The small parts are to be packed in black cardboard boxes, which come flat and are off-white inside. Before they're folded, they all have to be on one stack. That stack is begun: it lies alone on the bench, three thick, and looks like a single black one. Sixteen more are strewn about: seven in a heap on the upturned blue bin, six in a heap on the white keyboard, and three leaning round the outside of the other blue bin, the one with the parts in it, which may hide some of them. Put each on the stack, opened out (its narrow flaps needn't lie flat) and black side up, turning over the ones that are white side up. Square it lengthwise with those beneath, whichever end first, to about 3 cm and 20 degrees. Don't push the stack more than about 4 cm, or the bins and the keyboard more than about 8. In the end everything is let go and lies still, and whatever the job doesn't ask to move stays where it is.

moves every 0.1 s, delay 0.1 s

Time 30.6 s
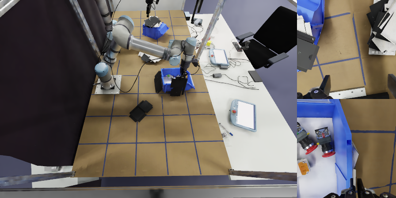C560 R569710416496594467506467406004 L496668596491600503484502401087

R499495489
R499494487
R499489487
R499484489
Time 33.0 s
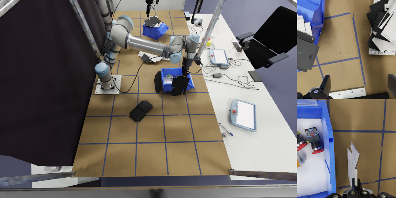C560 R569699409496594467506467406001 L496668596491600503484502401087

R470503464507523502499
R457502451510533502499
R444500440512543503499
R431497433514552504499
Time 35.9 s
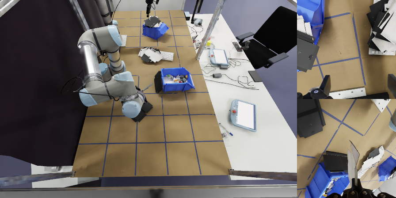C560 R485672358509568573445442560001 L496668596491600503484502401087

R463607467526552520499
R455621471533560523499
R463597480527548518499
R461595488530549518499
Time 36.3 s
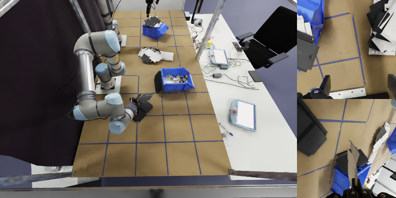C560 R477695350529556577480425562001 L496668596491600503484502401087

R463588497531547517499
R466580502531544516499
R472565505526536513499
R481544505519524508499
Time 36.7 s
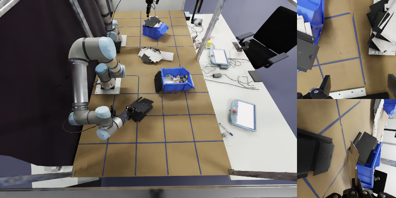C560 R468716348552543574514411543001 L496668596491600503484502401087

R489526504511514505499
R495514502506507502499
R498507501503503501499
R499504500
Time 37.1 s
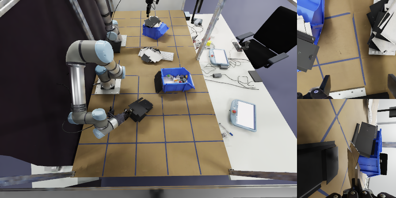C560 R464724349561538569524407529001 L496668596491600503484502401087

R500503500
R500502500
hold
hold
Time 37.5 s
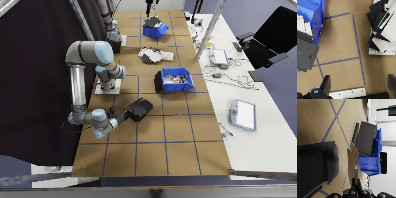C560 R464725349562537569525407528001 L496668596491600503484502401087

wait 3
R500506500
R500512501
R500517501
R500521501
R499523501
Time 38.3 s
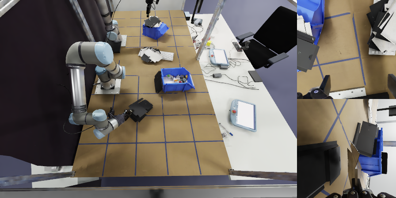C560 R464727349562537569525407528001 L496668596491600503484502401087

R499522501
R498523499
R497523498
R495523496
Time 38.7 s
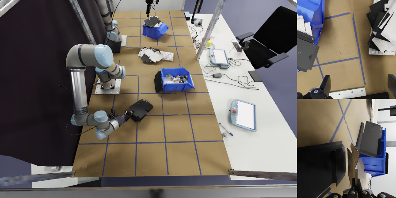C560 R464732349562537569525407528001 L496668596491600503484502401087

R494523495
R495517496
R495518496
R495518495
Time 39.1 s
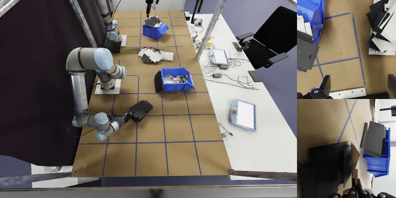C560 R463737348562537569525407528001 L496668596491600503484502401087

R495520494
R495518495
R497514496
R498511497
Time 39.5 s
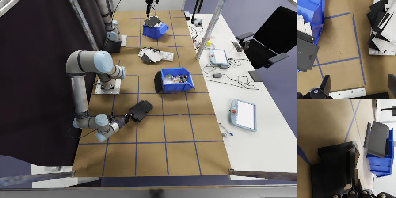C560 R462742347562537570525407528001 L496668596491600503484502401087

R498508498499501500526
R499506498499501500526
R498504498500501500526
R498503498500500500526
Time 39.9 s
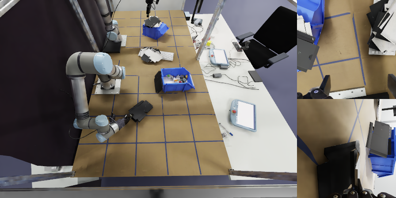C560 R462744346562538569525407528005 L496668596491600503484502401087

R494501494500500500520
R491501490500500500505
R487500486
R486500485
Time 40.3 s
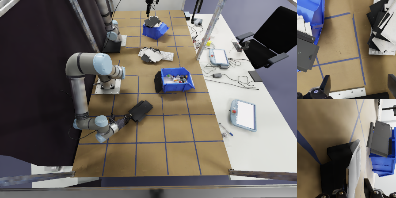C560 R461745345562537569525407528027 L496668596491600503484502401087

R485500484
R485500483
R485500483
R485500484
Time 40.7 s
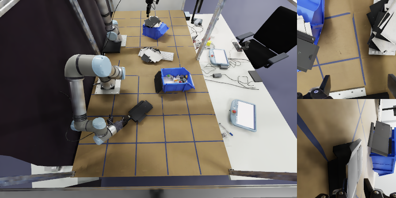C560 R458745342562537569525407528028 L496668596491600503484502401087

R488500487
R490494489
R492488491
R493483492
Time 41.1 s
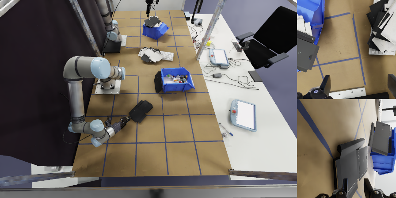C560 R455744338562537569525407528028 L496668596491600503484502401087

R493479493
R493476493
R493475493
R495480495
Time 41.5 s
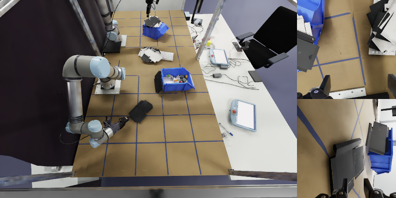C560 R453740337562537569525407528028 L496668596491600503484502401087

R496485496
R497491497
R498495498
R499497499
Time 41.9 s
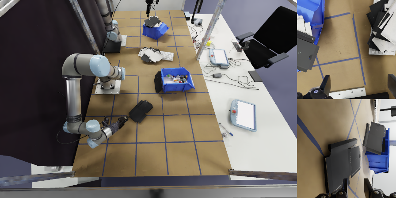C560 R452737336562537569525407528028 L496668596491600503484502401087

R499498499
R499498499
hold
hold
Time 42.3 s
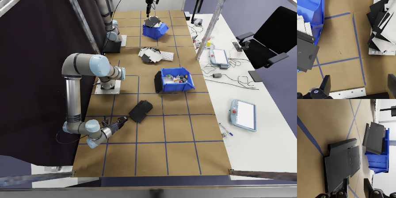C560 R452736336562537569525407528028 L496668596491600503484502401087

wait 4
R504501501499498499500
R515501504497493497500
R531501509494484493500
R551502516490474488500
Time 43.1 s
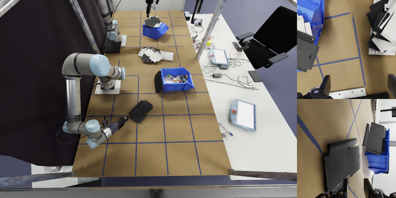C560 R453736336561538570523407530028 L496668596491600503484502401087

R570503526487464482500
R588503537484455477500
R602504550484448471500
R612504564485442467500
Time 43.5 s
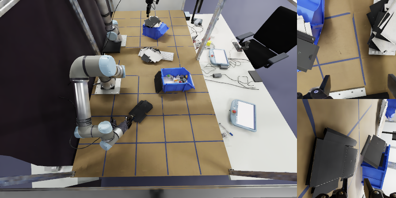C560 R468736341545539580501410543028 L496668596491600503484502401087

R588504554489454474500
R590504565492452471500
R591504576494450470500
R595505590496445467500
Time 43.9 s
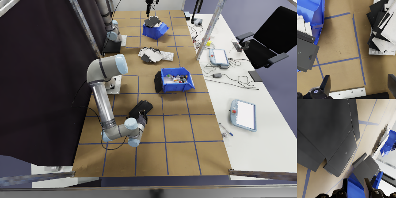C560 R492736355518540590461419544028 L496668596491600503484502401087

R574504574498456474500
R570504581500456473500
R563504583502458475500
R559504584504459475500
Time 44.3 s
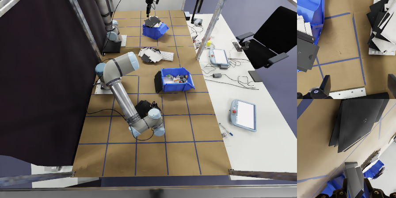C560 R511737374491541591428434523028 L496668596491600503484502401087

R551504579505463478500
R538503563504471483500
R524503543503481489500
R513502526502489494500
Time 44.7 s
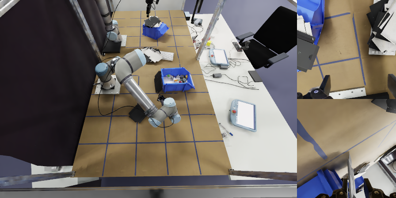C560 R524738392472542586414449497028 L496668596491600503484502401087

R507502514501494497500
R503502507
R501502503
R500502502
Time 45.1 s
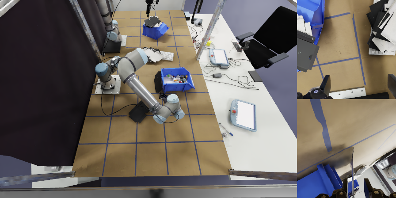C560 R526738397467543584413452490028 L496668596491600503484502401087

hold
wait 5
R498502505500501500508
R497505510500501500508
R495507515500501500508
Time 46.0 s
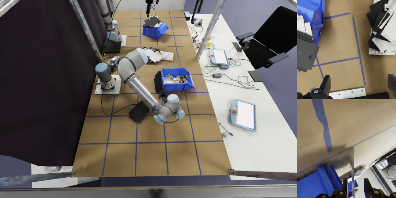C560 R526739398467542584413452489028 L496668596491600503484502401087

R495507518500501499508
R495507517500500499505
R494507518
R494507519
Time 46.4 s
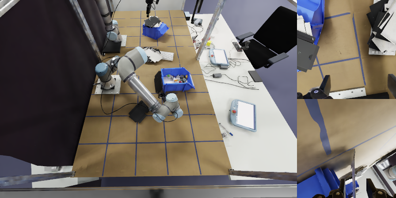C560 R525741401467542585413452490035 L496668596491600503484502401087

R493508520
R493508521
R494507518
R495505515
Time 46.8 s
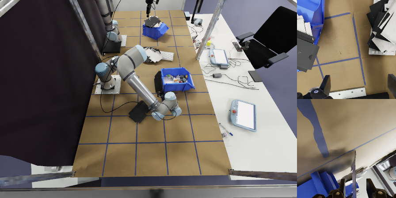C560 R523743406467542585413453490036 L496668596491600503484502401087

R497504511
R498502508500500500464
R499501506500500500464
R499500504500500500464
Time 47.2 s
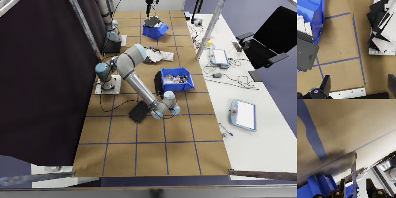C560 R522745409467542585413453489036 L496668596491600503484502401087

R498499502
R497498501499501499472
R497497501499501499486
R493495500
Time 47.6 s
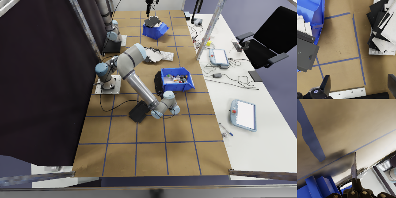C560 R521745410467542585413453489001 L496668596491600503484502401087

R489493499
R487491498
R488492498
R489488498
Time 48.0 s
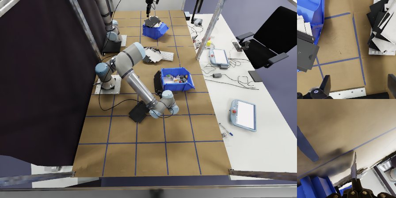C560 R519744410468543585412453490001 L496668596491600503484502401087

R491484498
R492480498
R493482499
R494480499
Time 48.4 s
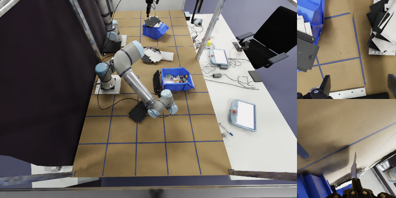C560 R517741409468543585412453490001 L496668596491600503484502401087

R494479499
R493477499
R494480499
R495485499
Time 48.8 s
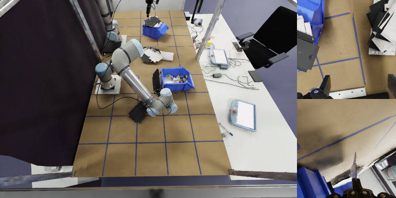C560 R515736409468543585412453490001 L496668596491600503484502401087

R497490500
R498494500
R499496500
R500498500
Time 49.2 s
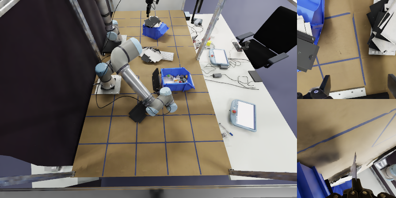C560 R514734409468543585412453490001 L496668596491600503484502401087

hold
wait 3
R497500491501501500499
R486498467502506501499
R468495434503513501499
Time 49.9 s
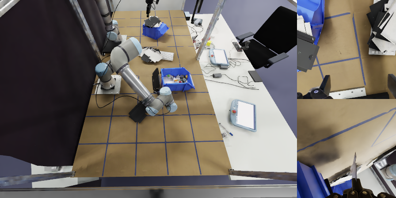C560 R514733409468543585412453491001 L496668596491600503484502401087

R445492399504520501499
R450493412504518501499
R430491396505523500499
R411488389506526500499
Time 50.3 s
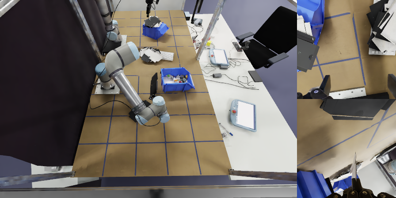C560 R505731389479540589412453501001 L496668596491600503484502401087

R424490411505522499499
R409488408505524499499
R402487415505524498499
R422490436504519499499
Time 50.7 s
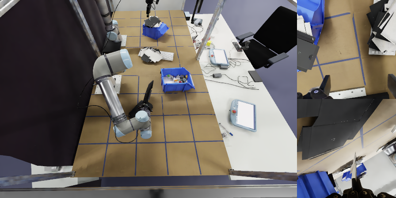C560 R486729365498536593413453516001 L496668596491600503484502401087

R423490444504518499499
R439492459503514499499
R456494473502510499499
R472497484501506499499
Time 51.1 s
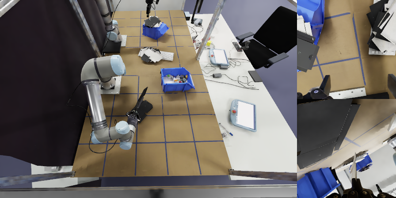C560 R467726351512533594416453528001 L496668596491600503484502401087

R485498492501504500499
R492499496
R496500498
hold
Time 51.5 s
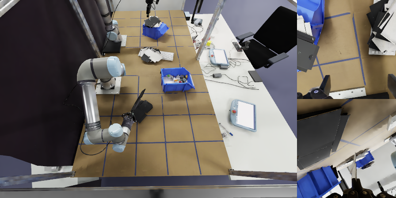C560 R462726347517532593417453531001 L496668596491600503484502401087

hold
hold
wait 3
R501500501504507522499
R501500501508515544499
